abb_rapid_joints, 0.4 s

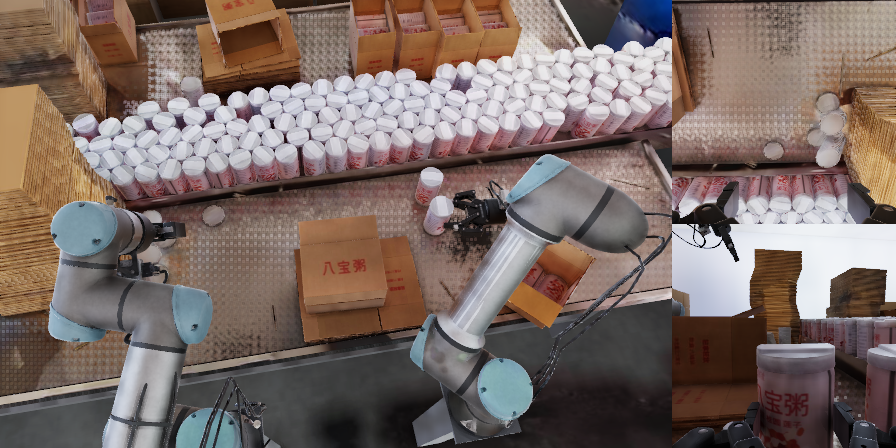R joints 43 -49 100 -58 -40 6, 499 -343 68, 12 99 -8, 99 -12 0, 61. L joints 72 -125 113 -102 -82 -15, 372 360 404, 43 0 -90, 2 100 1, 87. Camera -116 70 1254, 47 -8 -88, -16 -99 0
T_ROB_R: MoveAbsJ [43.0,-48.8,99.8,-58.5,-40.2,5.8], vmax, fine, tool0;
T_ROB_R: g_MoveTo 61.3;
T_ROB_L: MoveAbsJ [71.7,-125.5,113.0,-101.9,-82.5,-15.1], vmax, fine, tool0;
T_ROB_L: g_MoveTo 87.4;

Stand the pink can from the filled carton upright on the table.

T_ROB_R: MoveAbsJ [41.5,-53.2,97.4,-51.8,-41.8,5.8], vmax, fine, tool0;
T_ROB_R: g_MoveTo 78.7;
